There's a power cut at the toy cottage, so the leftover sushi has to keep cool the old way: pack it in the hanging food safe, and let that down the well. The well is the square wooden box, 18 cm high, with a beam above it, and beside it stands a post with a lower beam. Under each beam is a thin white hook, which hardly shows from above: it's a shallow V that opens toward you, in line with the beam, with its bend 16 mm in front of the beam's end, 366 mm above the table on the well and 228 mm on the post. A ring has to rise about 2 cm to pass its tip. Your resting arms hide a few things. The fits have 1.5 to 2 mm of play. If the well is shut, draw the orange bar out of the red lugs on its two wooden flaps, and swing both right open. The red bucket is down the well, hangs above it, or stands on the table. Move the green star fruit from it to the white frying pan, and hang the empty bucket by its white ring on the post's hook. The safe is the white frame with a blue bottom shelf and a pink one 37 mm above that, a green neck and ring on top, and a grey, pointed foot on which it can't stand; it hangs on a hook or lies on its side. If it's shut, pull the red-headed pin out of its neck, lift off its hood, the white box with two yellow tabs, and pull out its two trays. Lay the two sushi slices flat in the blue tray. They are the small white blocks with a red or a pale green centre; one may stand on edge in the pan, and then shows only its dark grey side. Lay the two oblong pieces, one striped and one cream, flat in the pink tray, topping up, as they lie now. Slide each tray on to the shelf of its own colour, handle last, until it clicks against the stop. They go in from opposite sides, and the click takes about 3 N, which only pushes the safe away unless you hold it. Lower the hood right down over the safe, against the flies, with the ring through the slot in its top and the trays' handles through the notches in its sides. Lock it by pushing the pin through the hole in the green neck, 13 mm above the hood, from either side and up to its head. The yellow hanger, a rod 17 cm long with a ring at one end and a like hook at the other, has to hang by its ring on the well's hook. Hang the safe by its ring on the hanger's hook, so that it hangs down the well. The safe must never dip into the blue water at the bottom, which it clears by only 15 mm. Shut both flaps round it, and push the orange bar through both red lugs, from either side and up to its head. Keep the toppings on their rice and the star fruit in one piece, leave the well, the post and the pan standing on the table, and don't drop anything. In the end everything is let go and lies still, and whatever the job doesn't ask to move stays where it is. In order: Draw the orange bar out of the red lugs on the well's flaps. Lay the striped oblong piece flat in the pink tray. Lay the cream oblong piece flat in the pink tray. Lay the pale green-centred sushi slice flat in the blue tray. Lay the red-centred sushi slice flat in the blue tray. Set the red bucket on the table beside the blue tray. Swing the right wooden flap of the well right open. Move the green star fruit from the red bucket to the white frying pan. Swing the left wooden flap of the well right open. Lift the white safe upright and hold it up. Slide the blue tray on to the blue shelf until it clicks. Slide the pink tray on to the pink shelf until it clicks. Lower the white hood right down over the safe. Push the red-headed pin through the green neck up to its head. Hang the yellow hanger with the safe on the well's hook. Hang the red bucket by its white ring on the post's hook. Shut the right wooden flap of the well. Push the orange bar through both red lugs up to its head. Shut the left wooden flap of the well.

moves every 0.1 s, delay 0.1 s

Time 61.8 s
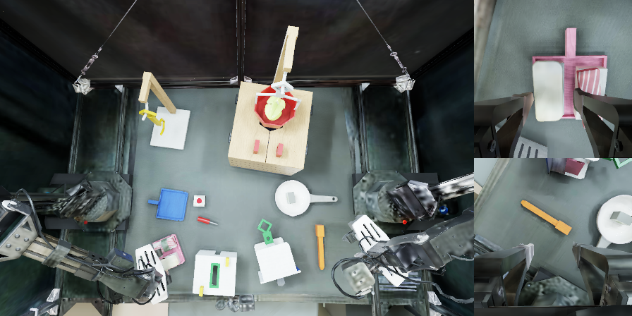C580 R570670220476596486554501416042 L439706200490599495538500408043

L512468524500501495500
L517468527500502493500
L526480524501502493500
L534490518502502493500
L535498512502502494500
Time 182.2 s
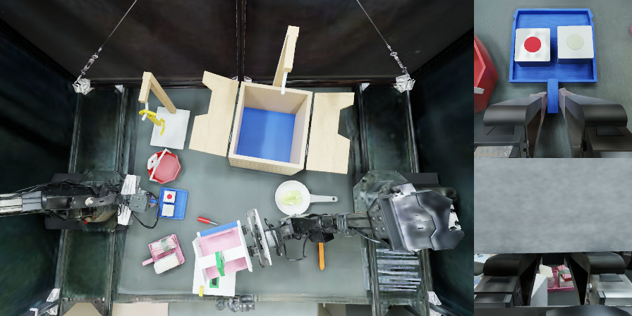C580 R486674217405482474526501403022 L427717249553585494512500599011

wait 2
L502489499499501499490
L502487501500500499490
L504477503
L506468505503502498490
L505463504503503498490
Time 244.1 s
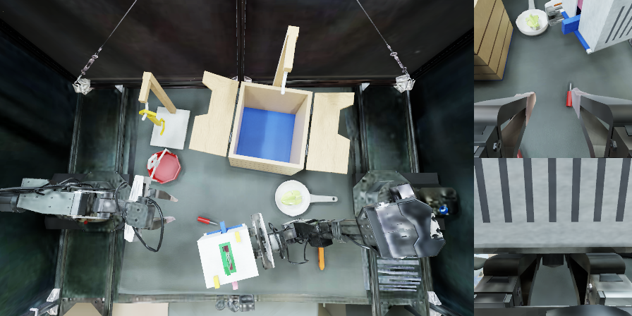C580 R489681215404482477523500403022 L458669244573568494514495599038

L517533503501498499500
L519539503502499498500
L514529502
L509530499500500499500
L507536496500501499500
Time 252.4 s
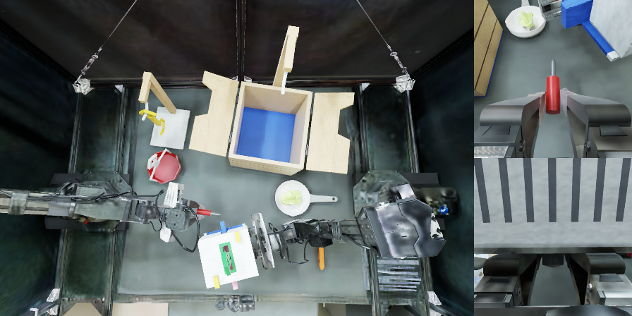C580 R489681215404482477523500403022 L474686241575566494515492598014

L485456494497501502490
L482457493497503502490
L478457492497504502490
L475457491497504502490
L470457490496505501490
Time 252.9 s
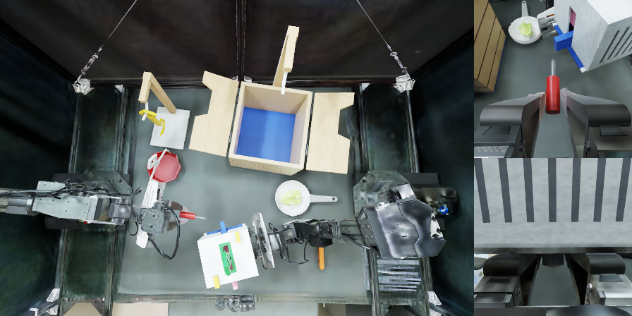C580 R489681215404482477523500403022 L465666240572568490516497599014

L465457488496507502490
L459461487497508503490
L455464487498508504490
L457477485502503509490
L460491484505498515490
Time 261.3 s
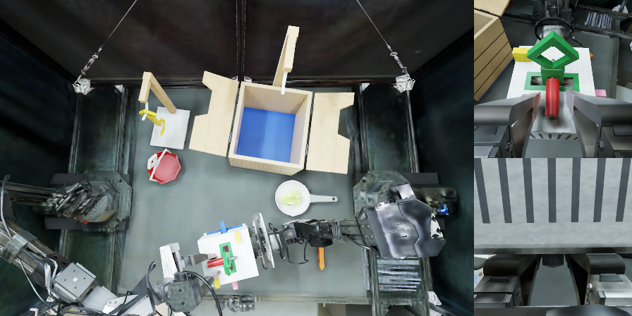C580 R489681215404482477523500403022 L488651215575562522472500596026

L504495503
L503496502
L504496503
L503495503
L496489500
L490482498501500498500
L483479500501500500500
L479478503502500501500
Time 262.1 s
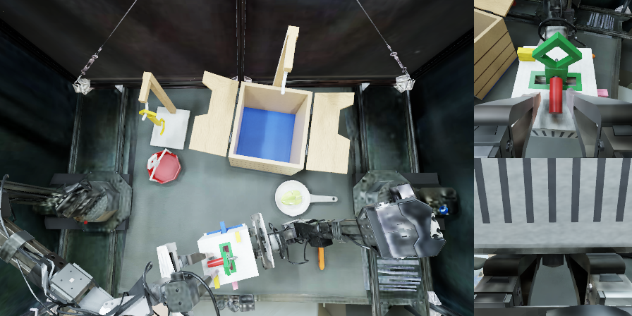C580 R489681215404482477523500403022 L486650216575562523471499596026

L478481508503499502500
L477482511503499503500
L477488522505497506500
L477495530506496509500
L476498534507496510500
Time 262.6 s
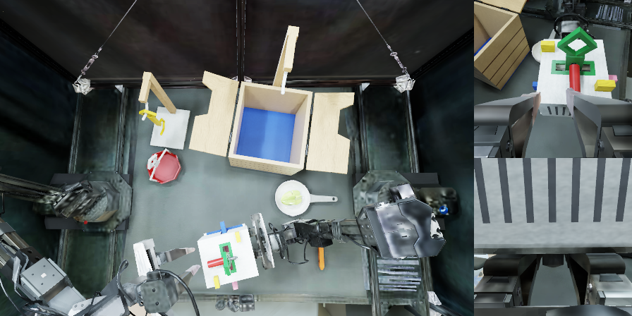C580 R489681215404482477523500403022 L475644220570566527470493595026

L475499535507496511500
L468501537507497514500
L461502540507498516500
L454506542506499521500
L449510543504499526500
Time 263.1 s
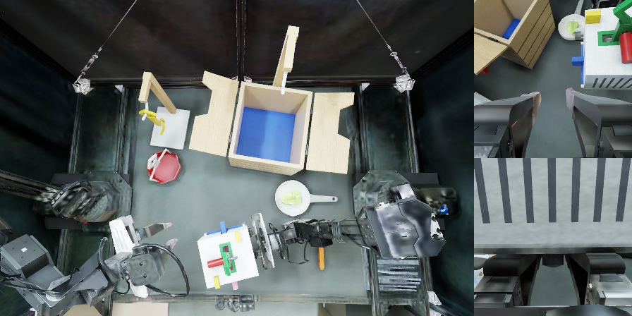C580 R489681215404482477523500403022 L461643235554576535470478593026

L448515542501499529500
L448517539498499530500
L451519534494499530500
L453519530491499530500
L455519525487500528500
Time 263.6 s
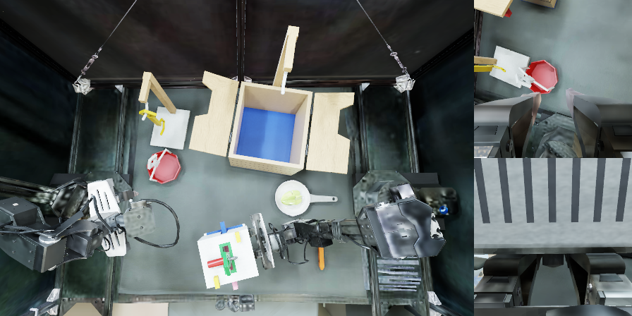C580 R489681215404482477523500403022 L441649250522592533482471594026

L456519522484500527500
L459518517481500526500
L462518514479500525500
L465517510476500523500
L466514508474500520500
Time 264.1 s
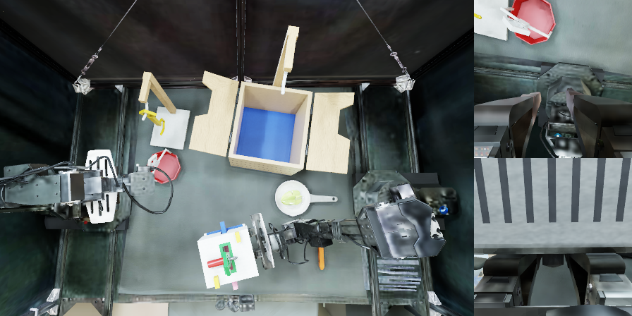C580 R489681215404482477523500403022 L422656259485599508492491599026

L472509502471499512500
L477505498470498507500
L483502494469498500500
L488499491469498495500
L493495492472497488500
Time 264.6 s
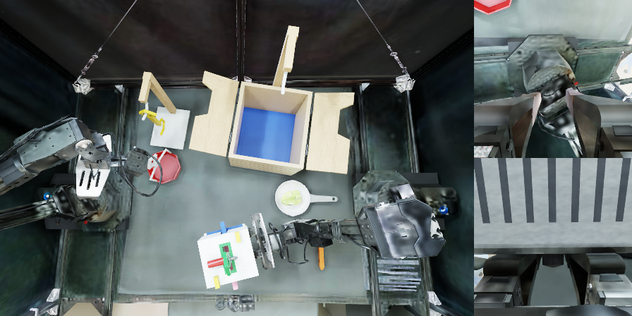C580 R489681215404482477523500403022 L410660260474590465492535594026

L496493493474497484500
L498491497479496479500
L501489498482496475500
L503489502484495474500
L504489505485495473500
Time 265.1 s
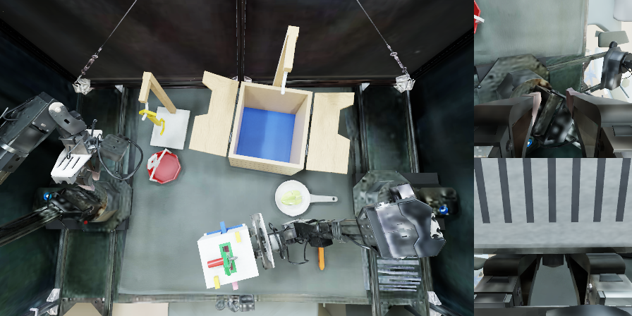C580 R489681215404482477523500403022 L409657259503579438504562579026

L505490507487495472500
L506489508488495471500
L507490510490494470500
L507490512492494470500
L508491515494493469500
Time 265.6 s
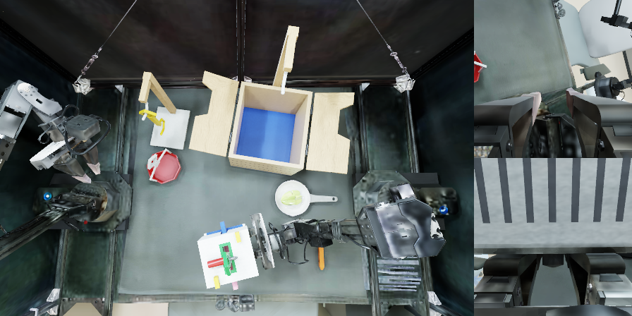C580 R489681215404482477523500403022 L411652263539561431527564572026

L508491517495493469500
L508493520497492469500
L508494522499492469500
L510497525502491469500
L510499528503490469500
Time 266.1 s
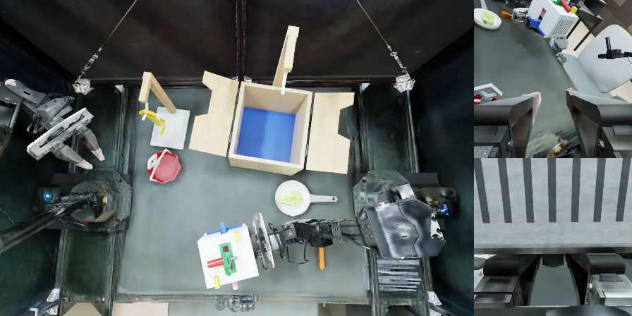C580 R489681215404482477523500403022 L414649272569537438544547577026

L512506532504489472500
L513510535505488474500
L514516536505488478500
L515519535505487481500
L515522533505488484500
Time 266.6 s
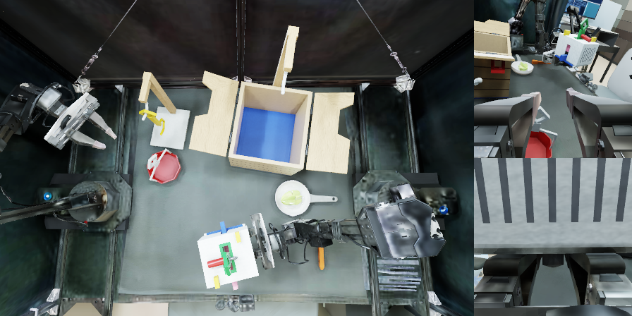C580 R489681215404482477523500403022 L418653286586516452544523587026

L515524532505488486500
L514527529504488489500
L513528526503488492500
L511528524503488493500
L511529523503488494500
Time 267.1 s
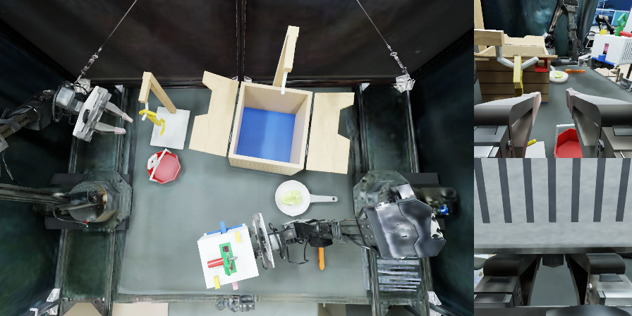C580 R489681215404482477523500403022 L423665300595505470529507595026

L509528522503488495500
L507528521503489496500
L504517512501493497500
L503506503500497498500
L502500498
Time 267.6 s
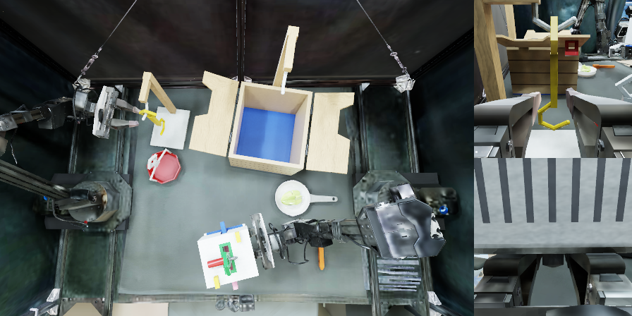C580 R489681215404482477523500403022 L426678311599502487513499599026

L502498496
L502498496
L502498497
L501497497
L501497497
L501497497
L501497497
L501497497
L501498497
L501498498
L502498497
L502498497
L501498498
L512498494499502498514
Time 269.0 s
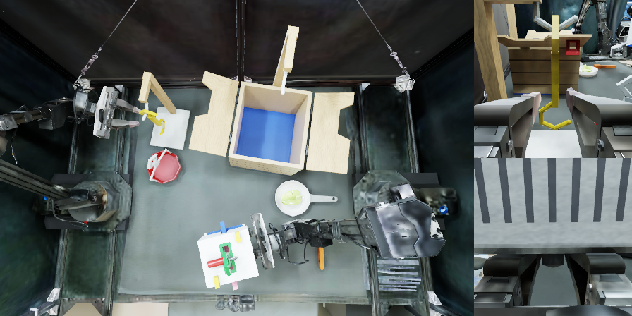C580 R489681215404482477523500403022 L426678311599502488512499599026

L520497492499503497514
L519497492499502497507
L517497493
L515497495500501499500
L514496495
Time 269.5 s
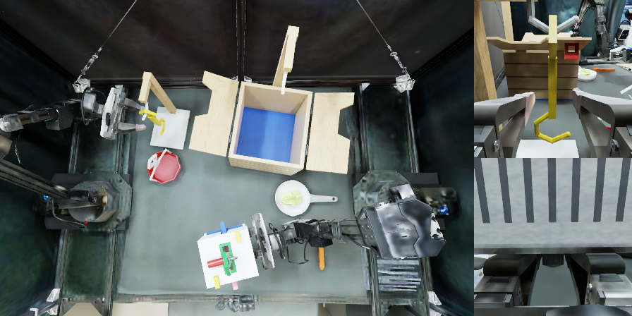C580 R489681215404482477523500403022 L431678309599500486514500599039

L512496496
L510497496
L510497496
L510496496
L507497496
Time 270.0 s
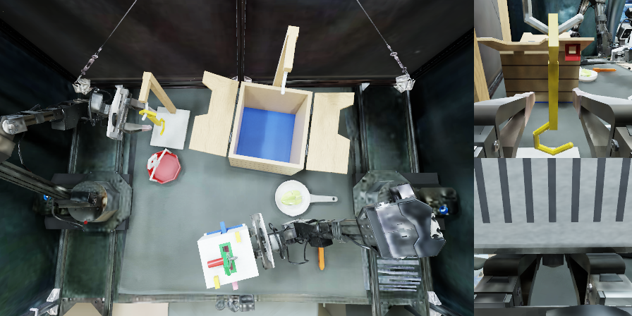C580 R489681215404482477523500403022 L436677309599501485515499599039

L504497496
L501499499
L500501500499499500500
hold
hold
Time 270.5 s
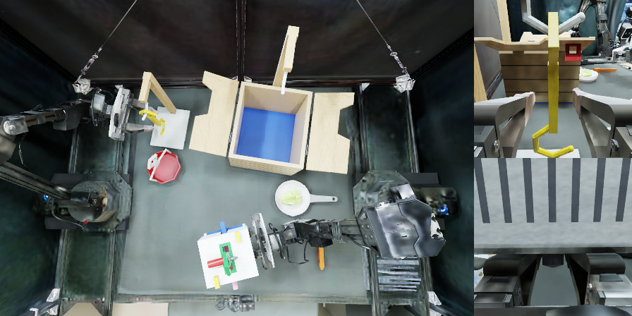C580 R489681215404482477523500403022 L437678309599501486514499599039

hold
hold
hold
hold
hold
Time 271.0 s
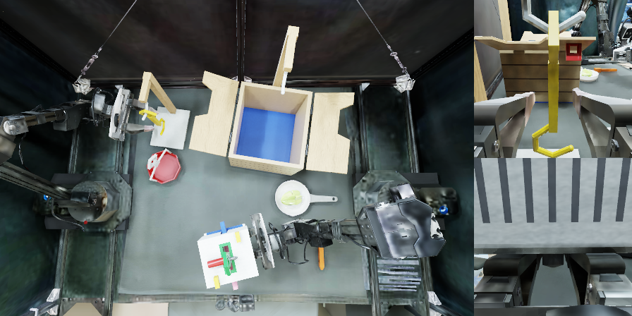C580 R489681215404482477523500403022 L437678309599501486514500599039

hold
hold
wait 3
L500500501500500500461
L500500501501500500461
L500500500500500500475
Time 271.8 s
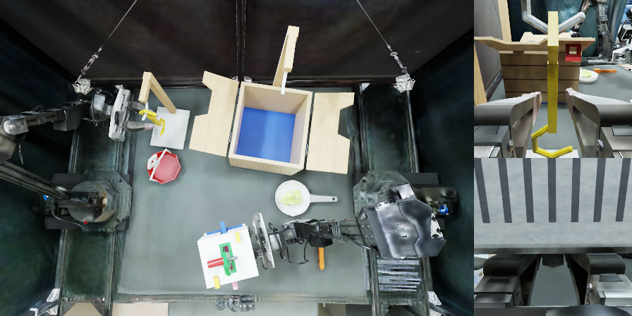C580 R489681215404482477523500403022 L437678309599501486514500599018

L500500501501500500491
L500500500501500500491
L500500501501500500491
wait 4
L500494499
L500488498
L499485494
L498486491
L498488488
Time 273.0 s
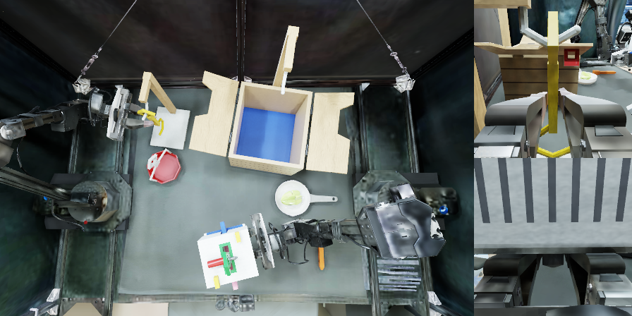C580 R489681215404482477523500403022 L437675307599501486514500599010

L497490486
L496491481
L495492478
L496488476
L496483475
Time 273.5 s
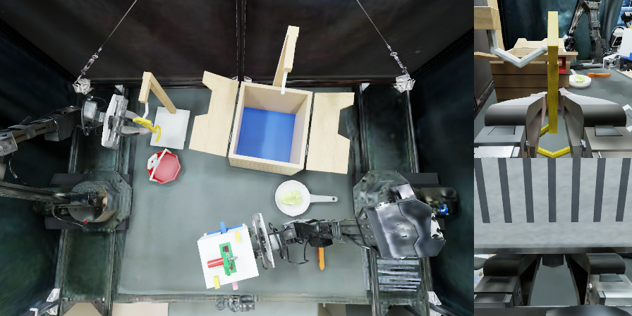C580 R489681215404482477523500403022 L436670300599500486514499599010

L498470482
L499460490
L503456494501501500491
L506455495503503501491
L515459496503506502491
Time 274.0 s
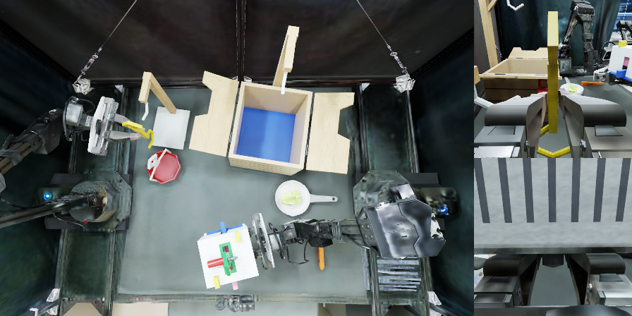C580 R489681215404482477523500403022 L436656294599501485515501599010

L524464496503509503491
L531468495503511503491
L534468494503511503491
L536468492503511503491
L538466489503512502491
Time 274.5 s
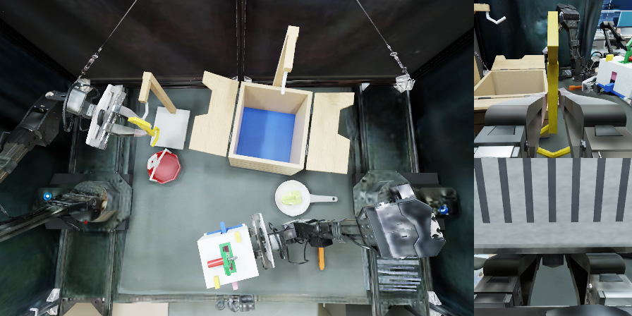C580 R489681215404482477523500403022 L447643291596507471529501596010

L539464484503512501491
L540462480502512500491
L539460475502511499491
L538458470502511499491
L535457466501511498491
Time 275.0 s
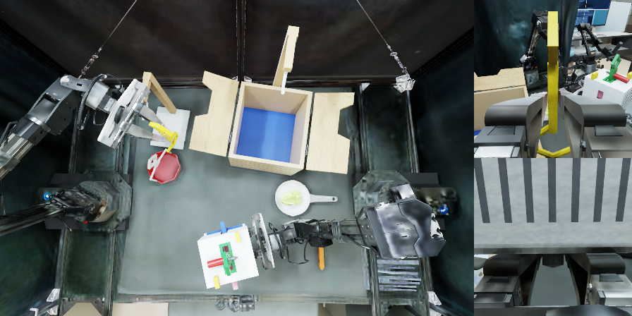C580 R489681215404482477523500403022 L463628282588510454546501589010

L532456463501511497491
L529456459500512497491
L529456458499512496491
L527463462499512496491
L525470465499511496491
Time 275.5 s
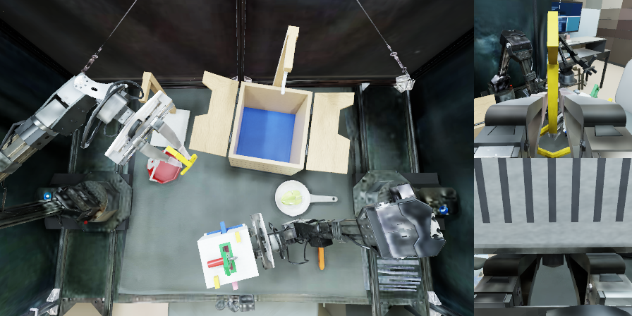C580 R489681215404482477523500403022 L477612265578508439562501579010

L523473469499510496491
L525477469499511497491
L526480469499513497491
L526483469499513497491
L528489469499514496491
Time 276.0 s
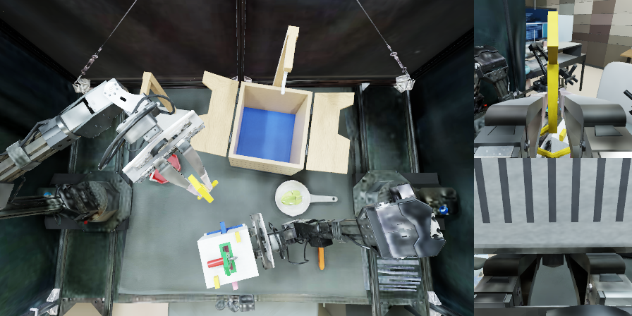C580 R489681215404482477523500403022 L488605251566506425575501566010

L529494469500514496491
L528497470500514496491
L526499469500514496491
L525503468499513496491
L523504468499513496491
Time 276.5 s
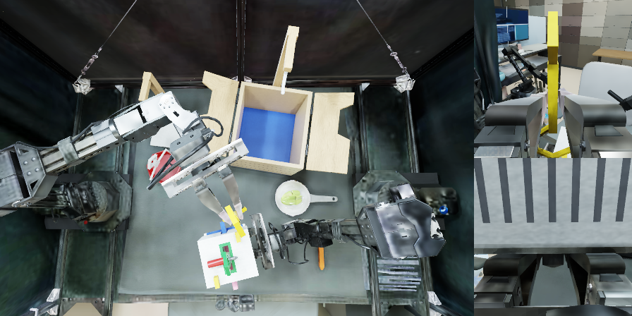C580 R489681215404482477523500403022 L500608239549504413587501549010

L520505467499512496491
L519505465499512495491
L517505466499512495491
L510506470499510496491
L503507474499508497491
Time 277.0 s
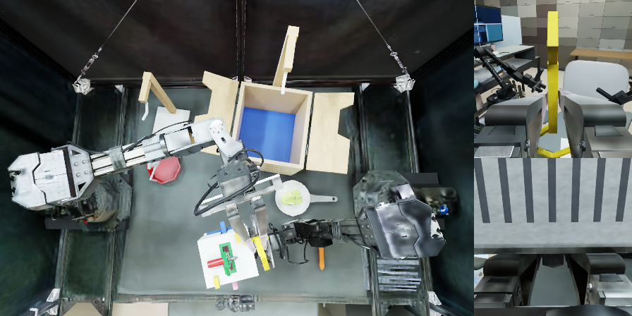C580 R489681215404482477523500403022 L510615226531502405595501531010

L499503478499505497491
L499501483499504497491
L499499487499503498491
L496499491
L494498494
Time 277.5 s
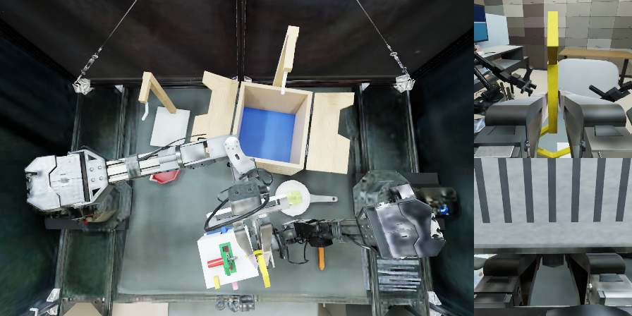C580 R489681215404482477523500403022 L510620219524502403597501524010

L492496495
L491494495499499498491
L489490495499499497491
L489490495500499497491
L491489496500500497491
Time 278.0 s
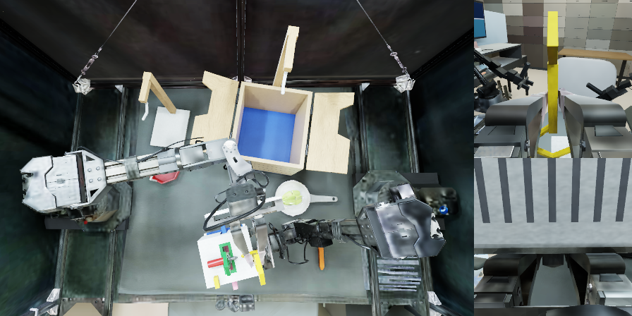C580 R489681215404482477523500403022 L508625219524501403597503524010

L494488496500500496491
L495487496500500496491
L495486496500499496491
L495486496500500496491
L496486496500500496491
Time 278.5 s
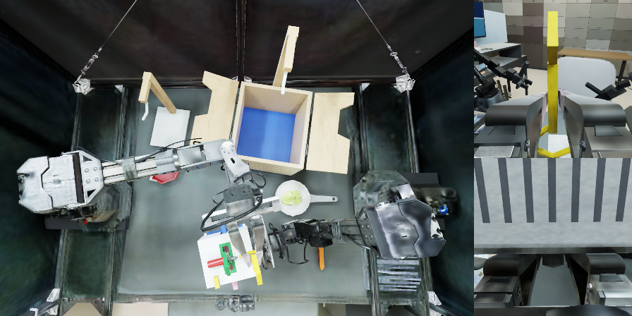C580 R489681215404482477523500403022 L507626219524501403597504524010

L496486496500500496491
L497486497500499496491
L496485496500500496491
L496485496500500496491
L497486497500500496491
L496486496500500496491
L497486496500499496491
L496485496500500496491
L493472493500499493491
L490459490499499490491
L492466492499499492491
L495478494500500495491
L498488497500500497491
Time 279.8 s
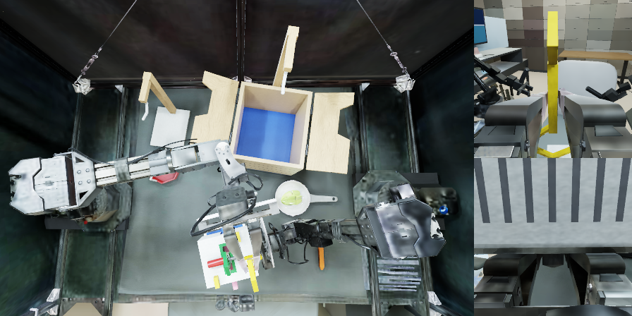C580 R489681215404482477523500403022 L506621217524500403597500524010

L499491498
L499493499500500498491
L500494500
L500494499
L501493500
L500493500
L500492499
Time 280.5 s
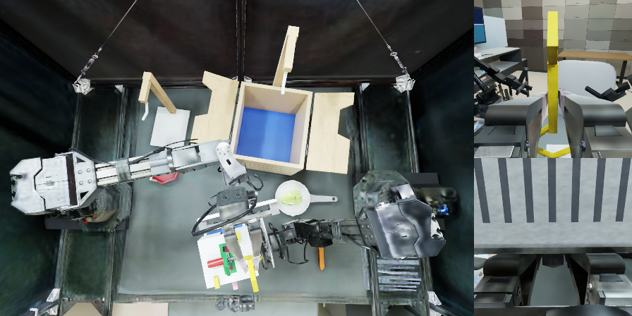C580 R489681215404482477523500403022 L506621217524500403597500524010

L500492499
L500492499
L500491499
L500492499
L500492499
L500492500
L500492499
L500491499
L500492499
L500491499
L495491498
L490491496501500496491
L486490495502500495491
L483488495501500495491
L482486494501500496491
L482487493500500497491
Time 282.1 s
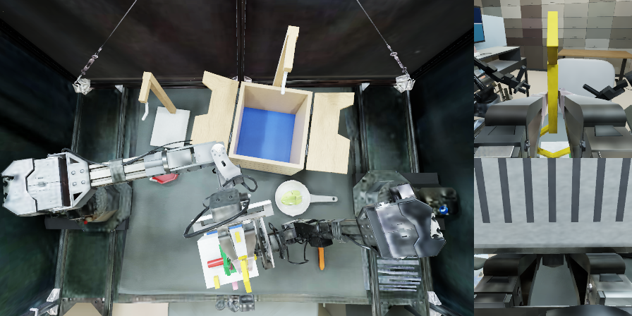C580 R489681215404482477523500403022 L502622217524501403597500524010

L483484494500500497491
L483483494500499496491
L483481494500499496491
L484482494500500497491
L488481494
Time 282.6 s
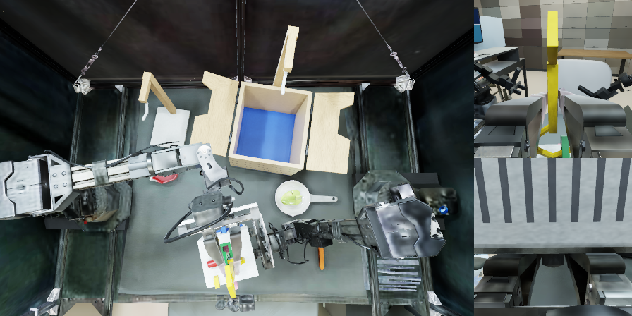C580 R489681215404482477523500403022 L496620215524501403597499524010

L489480494
L492479495
L494478495
L496481497500499497491
L497482497500499495491
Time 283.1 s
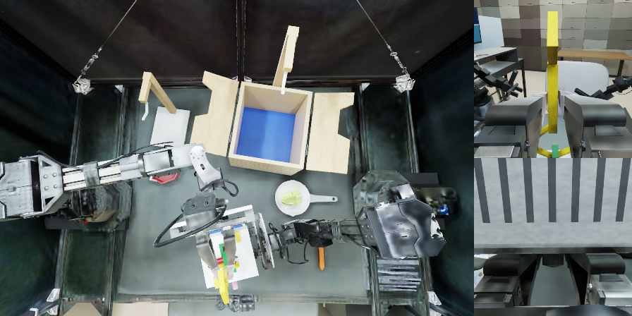C580 R489681215404482477523500403022 L494617214523501403597500523010

L496483498500499495491
L497484498500499496491
L497484498500499496491
L497485498500500496491
L497484498500500496491
L497484498500499495491
L498484498500499495491
L497484498500499496491
L497484498500499495491
L497484498500499496491
L497485499500499496491
L497484498500500495491
L497484499500499496491
L498487499500499497491
L499490500500499497491
L499492500500500498491
L499493500
L499492500
L500492499
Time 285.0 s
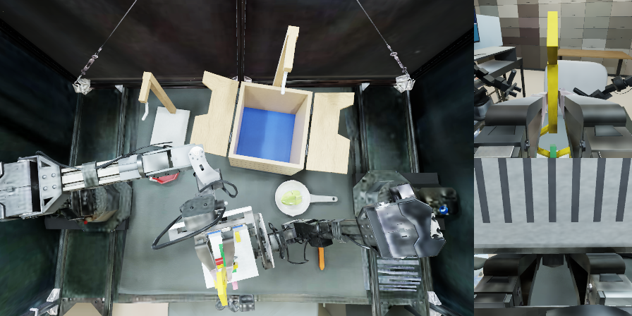C580 R489681215404482477523500403022 L493617214523502403597500523010

L500492500
L500492500
L500492500
L500492499
L500492499
L500492500
L500492500
L500492499
L500492499
L500492499
L499492499
L500495500
L500494500
L499494500
L499494500
L499494499
L500495500
L499494500
L499494500
L499494500
L499495500
L499494500
R500500500500500500530 L499494500
R500500500501500500530 L499494500
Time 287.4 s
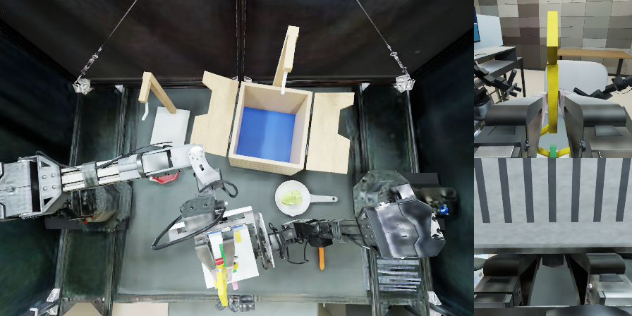C580 R489681215404482477523500403022 L494616214523502403597500523010

R500500500501500500523 L499494500
R500500500500500500505 L499495500
L499494499
L499496500
L499495500
L499496500
L498495500
L498494500
L499495500
R513502503 L499495499
R525501505 L499495500
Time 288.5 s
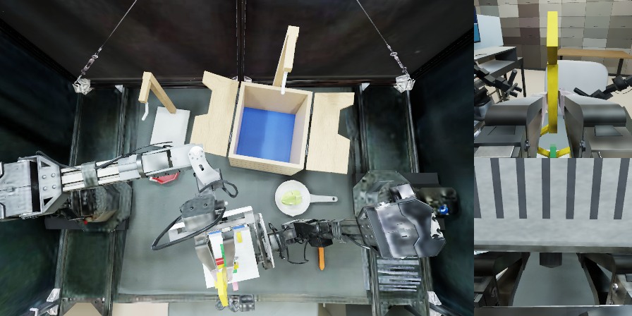C580 R489681215404483477523500403050 L494616214523502403597500523010

R536505507 L499495500
R540508507499499499500 L499495500
R537514503498498494500 L498495499
R533519499497497489500 L499495499
R517519489496495482500 L499495500
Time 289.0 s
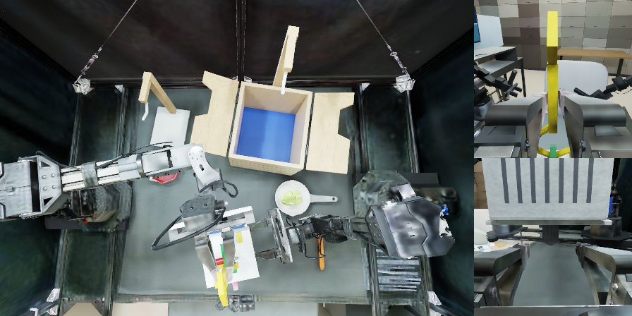C580 R503684218404485477524498403050 L494616214523502403597500523010

R503520482495494477500 L498495500
R499520478495495472500 L499495500
R498519478495496471500 L499495500
R502515479495497471500 L499495500
R506514482496498471500 L498495500
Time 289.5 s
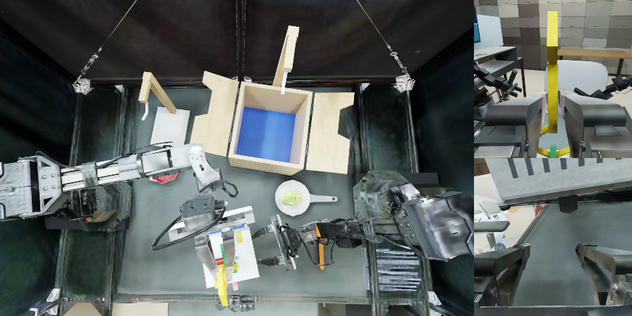C580 R505691212406519471526481405050 L494616214523502403597500523010

R512509485498499471500 L499495500
R517506487499500471500 L499495500
R523503492500502471500 L499495499
R528500495501504472500 L499495500
R532496500502505474500 L499495500
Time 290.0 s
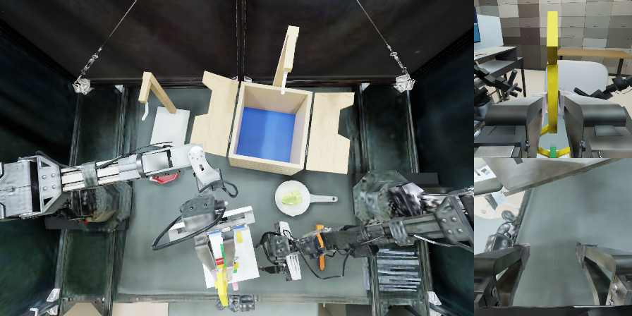C580 R513695207423557471513469406050 L494616214523502403597500523010

R534493502502505475500 L498495500
R536490507504507477500 L499496499
R538489510506507478500 L499495500
R541488514508508478500 L499495499
R544488518509510477500 L499495499
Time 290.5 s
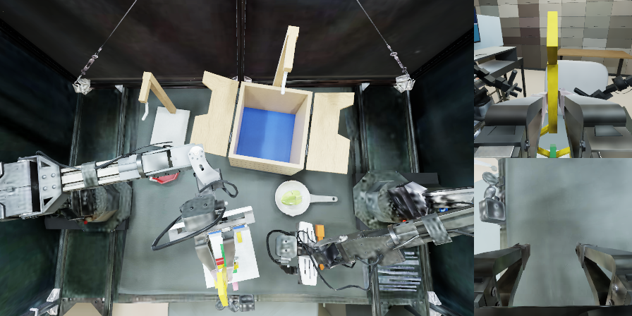C580 R528692210444581480493471405050 L494616214523502403597500523010

R545490521511513477500 L499495500
R545492524513514477500 L498495500
R542495526514515479500 L498495500
R538497527515516480500 L499495499
R534502528518516481500 L499495499
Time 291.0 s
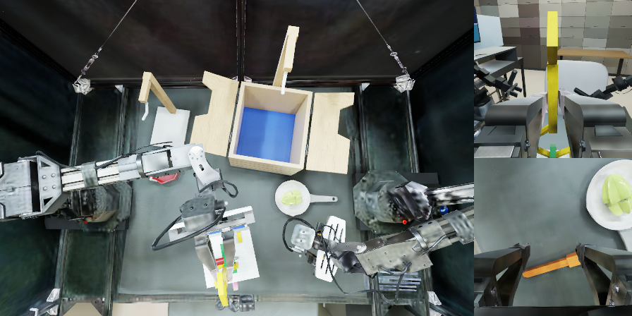C580 R550687222477597505464496407050 L494616214523502403597500523010

R531505528519517482500 L499496500
R525508528521517485500 L498495500
R521509528522517487500 L498495499
R516507528524516490500 L499495499
R514507528525516492500 L498495500
